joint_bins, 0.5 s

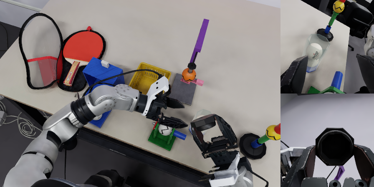R joints -23 -26 -1 26 34 -64 57, 286 -108 246, 26 73 63, 39 -68 63, 50. L joints -52 29 -33 15 -64 43 -26, 335 -58 133, 26 -93 -26, -85 -35 40, 67. Camera 74 -59 687, 43 21 -88, 44 -90 0

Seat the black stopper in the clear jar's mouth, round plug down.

123 140 128 109 93 149 101 128 123 149 141 147 99 145 61 203
